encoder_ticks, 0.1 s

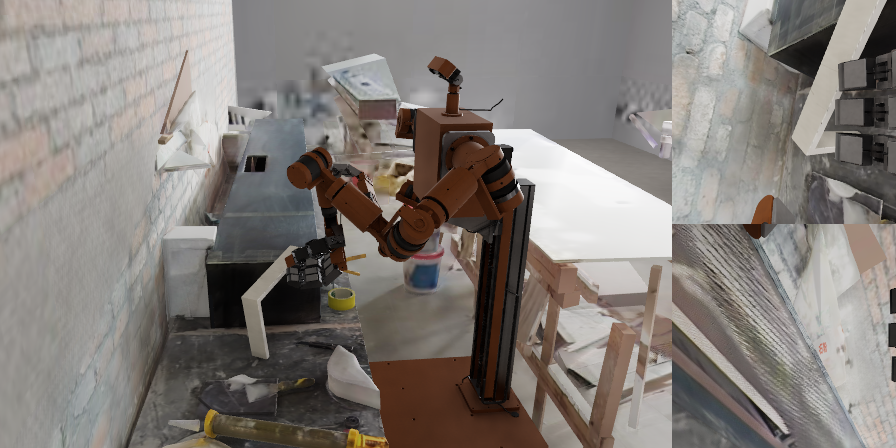R joints 97 -78 -138 -71 -120 122 139, 332 -434 245, 92 -2 -39, 2 100 0, 114, tips -129 -30 147, -226 -162 111, -204 -195 108, -176 -221 95. L joints -150 -57 -59 89 -77 -126 -40, 532 375 315, 99 10 -9, 4 -84 -54, 72, tips -133 53 134, -164 135 130, -140 163 128, -113 186 116. Camera 565 1836 960, -10 -93 -34, -99 11 0
3146,1162,480,1238,684,3438,3628,114,-129,-30,147,-226,-162,111,-204,-195,108,-176,-221,95,345,1404,1379,3058,1177,611,1593,72,-133,53,134,-164,135,130,-140,163,128,-113,186,116

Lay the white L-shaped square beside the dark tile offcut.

3146,1162,480,1238,684,3438,3628,114,-129,-30,147,-225,-162,112,-204,-195,108,-176,-221,95,355,1386,1438,3073,1263,625,1641,72,-134,54,133,-163,134,131,-141,164,128,-113,187,115
